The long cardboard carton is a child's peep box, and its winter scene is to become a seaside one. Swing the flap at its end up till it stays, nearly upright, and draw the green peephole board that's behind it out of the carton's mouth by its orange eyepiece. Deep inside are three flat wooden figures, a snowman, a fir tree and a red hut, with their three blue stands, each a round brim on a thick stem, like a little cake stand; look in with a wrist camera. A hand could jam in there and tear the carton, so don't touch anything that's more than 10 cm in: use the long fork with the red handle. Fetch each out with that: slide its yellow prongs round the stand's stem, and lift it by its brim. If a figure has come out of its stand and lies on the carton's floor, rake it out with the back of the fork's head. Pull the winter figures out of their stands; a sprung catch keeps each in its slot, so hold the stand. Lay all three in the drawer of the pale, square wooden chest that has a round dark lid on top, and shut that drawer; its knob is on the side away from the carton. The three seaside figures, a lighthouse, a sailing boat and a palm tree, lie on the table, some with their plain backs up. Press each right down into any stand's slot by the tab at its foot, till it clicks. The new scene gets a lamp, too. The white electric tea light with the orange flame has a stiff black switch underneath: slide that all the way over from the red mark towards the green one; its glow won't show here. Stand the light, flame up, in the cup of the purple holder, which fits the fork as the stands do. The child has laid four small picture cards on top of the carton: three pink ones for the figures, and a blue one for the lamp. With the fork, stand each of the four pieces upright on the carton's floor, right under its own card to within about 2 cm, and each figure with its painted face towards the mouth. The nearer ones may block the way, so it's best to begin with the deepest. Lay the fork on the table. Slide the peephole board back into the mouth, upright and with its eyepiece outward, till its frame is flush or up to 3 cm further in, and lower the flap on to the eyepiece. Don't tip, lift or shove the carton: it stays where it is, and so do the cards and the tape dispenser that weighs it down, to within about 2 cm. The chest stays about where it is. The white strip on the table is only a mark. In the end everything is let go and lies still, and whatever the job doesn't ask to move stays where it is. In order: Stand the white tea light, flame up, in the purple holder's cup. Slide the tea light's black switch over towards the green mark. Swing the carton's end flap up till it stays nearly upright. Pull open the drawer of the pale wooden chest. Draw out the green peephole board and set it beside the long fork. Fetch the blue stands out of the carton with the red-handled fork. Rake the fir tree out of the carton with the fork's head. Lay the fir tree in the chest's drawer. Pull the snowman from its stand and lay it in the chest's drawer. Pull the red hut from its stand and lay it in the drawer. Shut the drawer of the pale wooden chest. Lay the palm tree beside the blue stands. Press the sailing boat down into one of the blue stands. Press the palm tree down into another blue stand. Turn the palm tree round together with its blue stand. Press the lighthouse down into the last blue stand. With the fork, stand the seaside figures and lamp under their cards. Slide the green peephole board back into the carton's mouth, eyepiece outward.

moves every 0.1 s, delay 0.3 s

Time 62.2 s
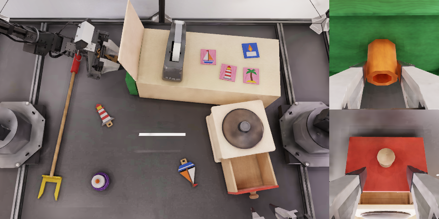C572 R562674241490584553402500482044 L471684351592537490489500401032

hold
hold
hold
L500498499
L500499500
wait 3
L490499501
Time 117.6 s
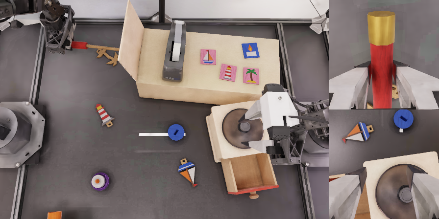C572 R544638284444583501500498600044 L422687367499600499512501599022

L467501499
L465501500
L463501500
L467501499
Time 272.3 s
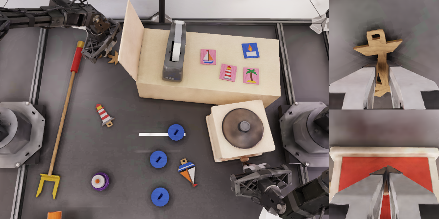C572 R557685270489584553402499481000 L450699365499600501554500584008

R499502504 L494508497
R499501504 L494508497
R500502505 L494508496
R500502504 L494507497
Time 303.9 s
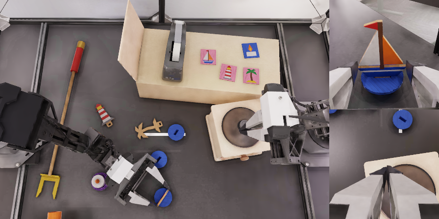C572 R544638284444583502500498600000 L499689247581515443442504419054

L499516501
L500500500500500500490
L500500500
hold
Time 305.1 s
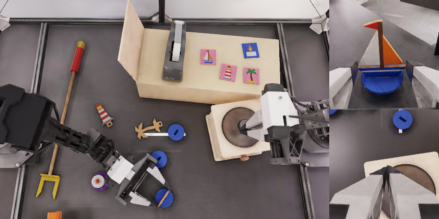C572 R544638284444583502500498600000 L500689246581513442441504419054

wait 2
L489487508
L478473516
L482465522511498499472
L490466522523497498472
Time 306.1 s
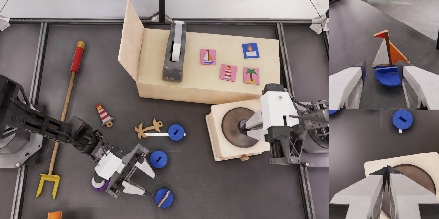C572 R544638284444583502500498600000 L494680253582523447443520420034

L493504511534506502500
L492505509533508502500
L494505510533510503500
L496503510532511503500
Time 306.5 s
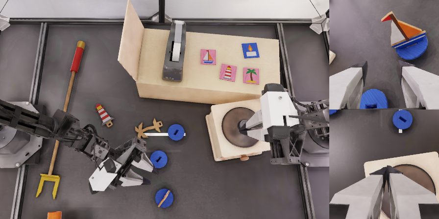C572 R544638284444583502500498600000 L493680260580544459441552439033

L498501511531513503500
L499500511530514504500
L499499513530515505500
L499497514529516506500
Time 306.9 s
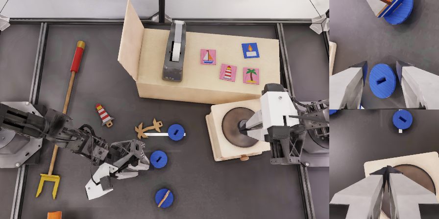C572 R544638284444583502500498600000 L490683265574560470433568469033

L500495516528518507500
L500495518527519507500
L501492521524518509500
L501491525522518510500
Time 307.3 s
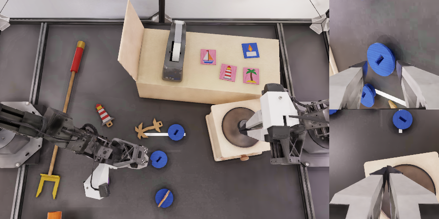C572 R544638284444583502500498600000 L487686271563576485425565516033

L501490528521519511500
L501489530521520512500
L501487530519521513500
L501487531517523514500
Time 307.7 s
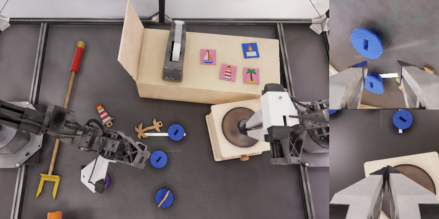C572 R544638284444583502500498600000 L486686277551586495428547551033

L500490531515524515500
L500493531513524516500
L504512524509518513500
L510529519505512508500
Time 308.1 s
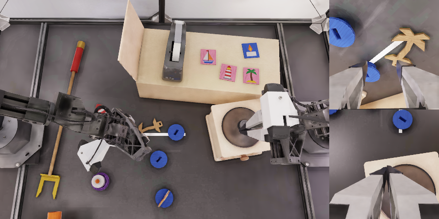C572 R544638284444583502500498600000 L484683289534594505445516582033

L509524510502506504500
L507510505
L505500501
L505499500
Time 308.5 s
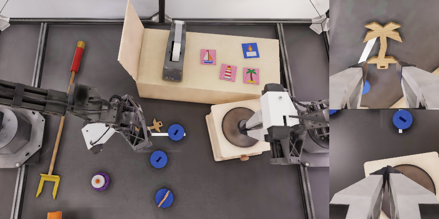C572 R544638284444583502500498600000 L484688297521597509463500593033

L505498500
L505497500
L504498500
L504498500
L504498500
L505497500
L504498500
L503498500
L503499500
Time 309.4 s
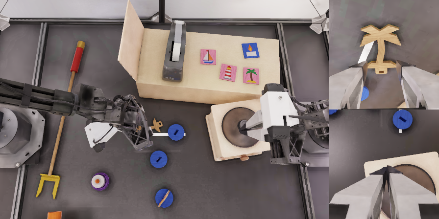C572 R544638284444583502500498600000 L485690298521597509464499593033

L503498501
L503498500
L503498500
L503498500
L503498500
L503499500
L503498500
L502499501
L503498500
L503498500
L503498500
L503498500
L505503501
L507509503
L509513504500499499500
L509513504
L507508503
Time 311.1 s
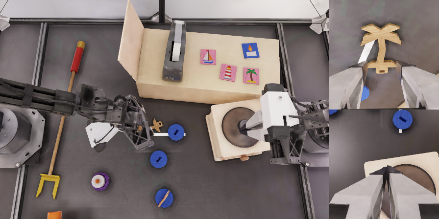C572 R544638284444583502500498600000 L485691298521597509464499593033

L505506502
L504507502
L504505502
L503505502
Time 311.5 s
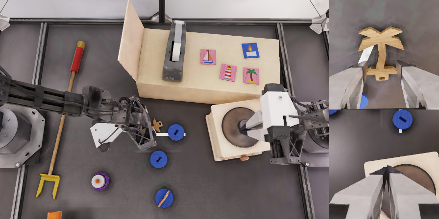C572 R544638284444583502500498600000 L487695299521597509464499593033

L502505502
L502505501
L501507501
L501508501
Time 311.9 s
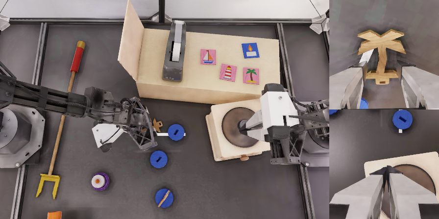C572 R544638284444583502500498600000 L488698299521597509464499593033

L500508501
L498507501
L497507501
L497507500500499502467
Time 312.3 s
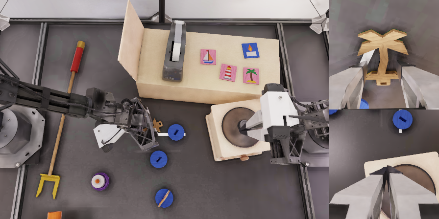C572 R544638284444583502500498600000 L489699299523597509464500593032

L497506501500499502467
L495507502500499503481
L494507502500499503492
L495507502500499502492
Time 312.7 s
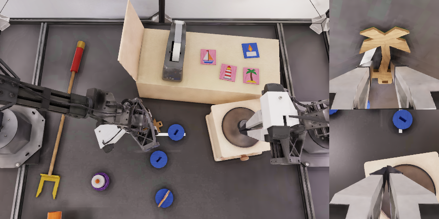C572 R544638284444583502500498600000 L490699299524597509464501593014

L495507501500499502492
L495507502
L495507502
L494508502500499503492
L494507502500499503492
L494508502
L495507502
L495507502
L495507502
L495487498499493498492
L496468494498488494492
L498466486494481487492
L501473479490477481492
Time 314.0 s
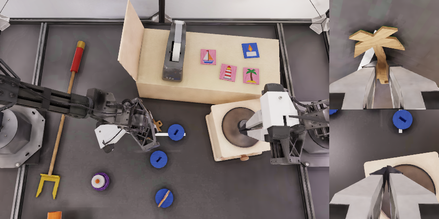C572 R544638284444583502500498600000 L489699299524597509463501593008

L503483475485476480492
L504486475483477479492
L505487477480477480492
L505488476478479481492
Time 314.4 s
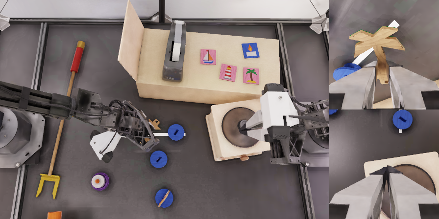C572 R544638284444583502500498600000 L489690295536593508441516579008

L504489478475480483492
L504489479473481484492
L505489480471481485492
L505488481470482487492
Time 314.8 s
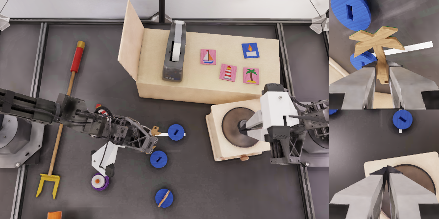C572 R544638284444583502500498600000 L491687288555584500428547551008

L504489482468484489492
L504489483468487490492
L504490486467489491492
L504491489466489493492
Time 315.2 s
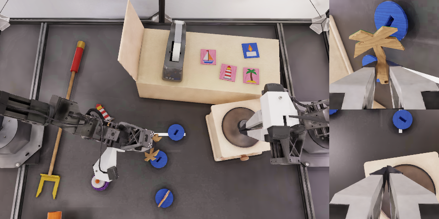C572 R544638284444583502500498600000 L493684282569571489429570510008

L503493489465491496492
L503493490464492498492
L503492491464495500492
L503492492463497501492
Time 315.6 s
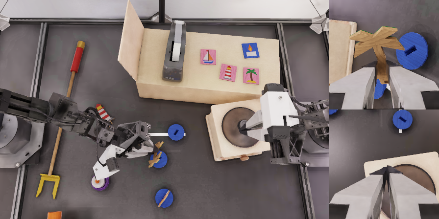C572 R544638284444583502500498600000 L495680277579556474438573470008

L504491494463499503492
L505489495464502504492
L506504497470503504492
L504520500476503503492
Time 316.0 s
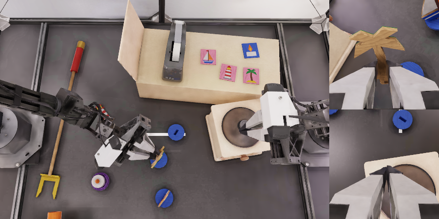C572 R544638284444583502500498600000 L496677274581541458441550437008

L503518500486502502492
L502506500493501500492
L502499500
L502498500
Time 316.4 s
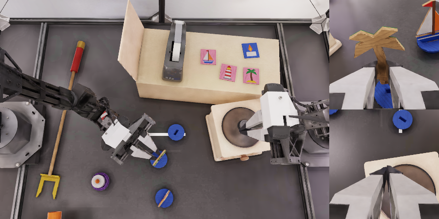C572 R544638284444583502500498600000 L497680273578530445438525426008

L503497500
L502498500
L501498500
L502497500
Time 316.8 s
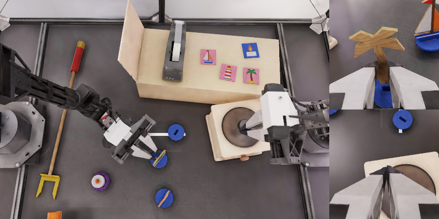C572 R544638284444583502500498600000 L497682273577528443437520425008

L502497500
L502498500
L502498500
L502498500
L502497500
L502498500
L501498500
L501498500
L501498500
L501498500
L501498500
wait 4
L500503501
L499505501
L498508501
L498507503
L498506503
L498504502
L498503502
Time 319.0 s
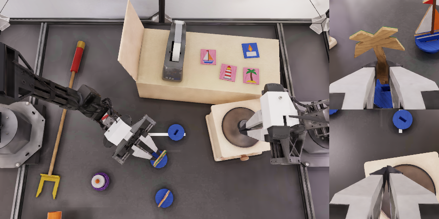C572 R544638284444583502500498600000 L497682273577527442437519425008

L498502501
L499502501
L498502501
L498502501
L498502501
L499502501
L498502501
L498501501
L498502501
L498502501
L498502501
L499501501
L499502501
L498502501
L498502501
L498502501
L498501501
L498501501
L498501501
L498501501
L498502501
L498502501
L498501500
L498502500
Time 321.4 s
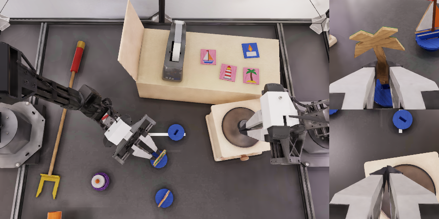C572 R544638284444583502500498600000 L497683274577527443437519424008

L498503500
L497506500
L497507500
L497508499
L497510499
L497511499
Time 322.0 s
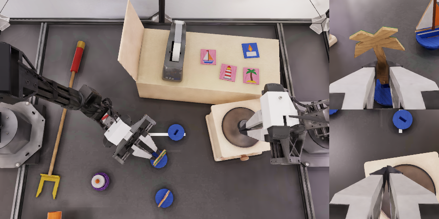C572 R544638284444583502500498600000 L497684274578526443437520425008

L497513500
L500500500500500500492
L500500500
L499503500
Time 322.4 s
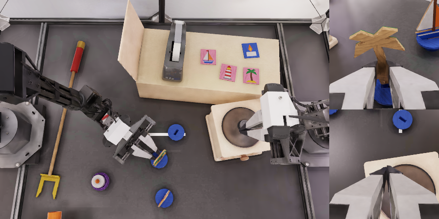C572 R544638284444583502500498600000 L497684274578524442438520424008

hold
L500499500
L499494500
L500491499501501502492
L501488499502501503492
L501489499
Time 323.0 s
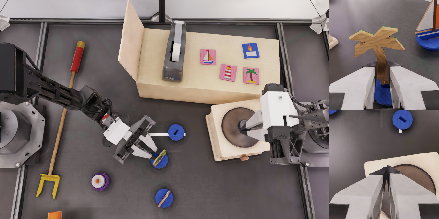C572 R544638284444583502500498600000 L497684274578524442438520424008

L501493498
L502494499
L501495498
L501495498
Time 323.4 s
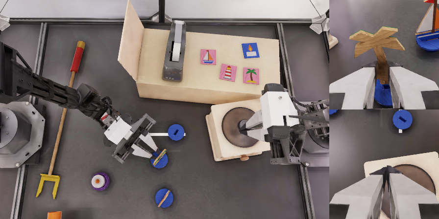C572 R544638284444583502500498600000 L497682274577528443437519425008

L501495498
L502494498
L501495498
L501495498
L501495498
L501495499
L501495498
L501496498
L501497498
L501498499
hold
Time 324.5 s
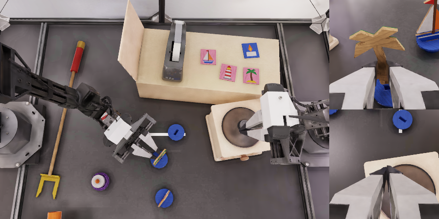C572 R544638284444583502500498600000 L497681274577528443437520425008

hold
L501498499
hold
L500502499
L499504498
L498506497
L497509497
L497509498
L496508498
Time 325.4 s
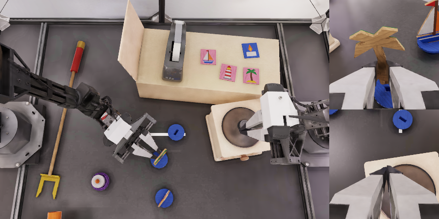C572 R544638284444583502500498600000 L498681274577527443437520425008

L496507498
L497506498
L496507499
L496507498
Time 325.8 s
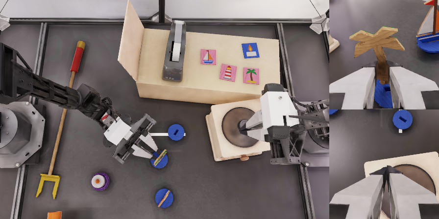C572 R544638284444583502500498600000 L498682274578526443437521425008

L496507499
L496507498
L496507498
L496507498
L496507498
L496507498
L496507498
L496507499
L496506498
L498503499
L499502499
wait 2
